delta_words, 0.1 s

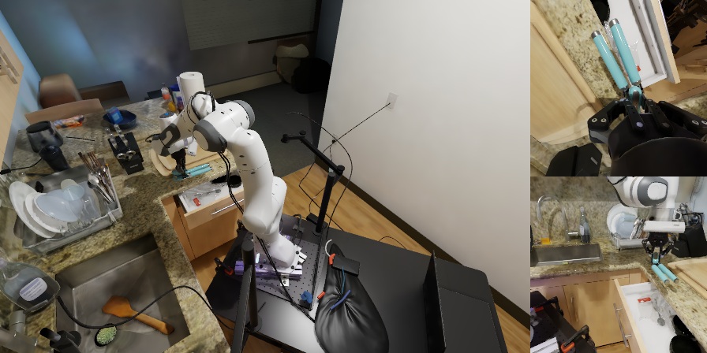R -441 881 1015, -1 100 1, 9 1 -100, 26. Camera 1134, 0 67 74, 100 0 0

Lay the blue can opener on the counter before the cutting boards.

R left 71 down 18 away 22 tipnear 1 ccw 1 close 26
